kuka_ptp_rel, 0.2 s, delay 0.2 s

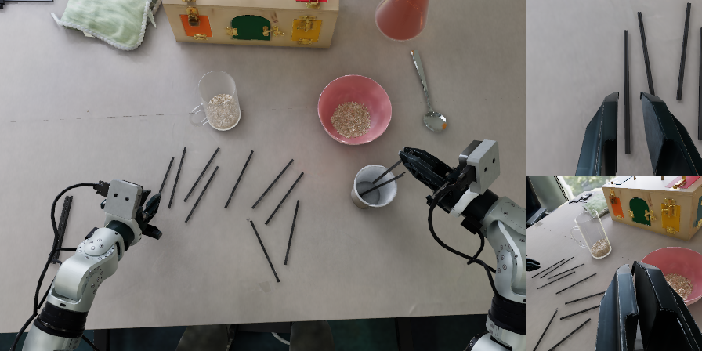R joints -32 -63 -9 5 61 47 46, 348 -193 212, 64 73 -23, 67 -68 -30, 2. L joints -11 59 -3 -14 -64 47 2, 311 215 33, 71 -26 -65, -27 -96 8, 16. Camera 158 2 860, 23 2 -97, 4 -100 -1

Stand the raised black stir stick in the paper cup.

R: PTP_REL {A1 0.10, A2 -0.02, A3 -0.01, A4 0.02, A5 -0.01, A6 -0.02, A7 0.05}
R: GRIP(0.0)
L: PTP_REL {A1 -0.31, A2 -0.79, A3 -0.92, A4 0.86, A5 1.25, A6 -0.70, A7 -0.48}
L: GRIP(17.2)
